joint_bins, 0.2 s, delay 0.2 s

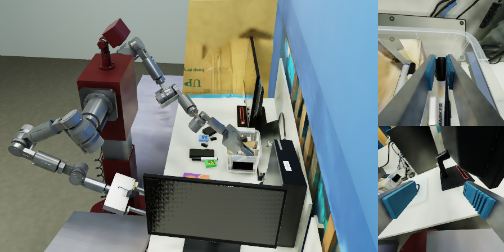R joints 32 -100 84 123 -24 3 -148, 227 -385 163, 93 0 -36, -12 -94 -32, 74. L joints -128 -110 152 -42 23 53 -79, 643 58 102, 77 -8 -64, -2 -100 9, 16. Camera 503 -1498 1314, -9 82 -56, 99 10 0

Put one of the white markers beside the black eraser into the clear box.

128 128 128 128 128 128 128 255 131 125 120 128 135 128 133 107
